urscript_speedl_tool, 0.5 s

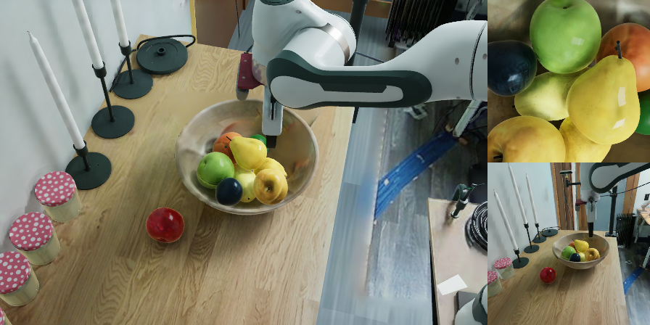R 56 892 752, 1 100 0, 8 0 100, 79. Camera 1087, 0 80 59, 100 0 0

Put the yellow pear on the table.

speedl(in_tool([0.088, -0.005, 0.118, 0.00, 0.00, 0.00]), a=5)
rq_move(0)
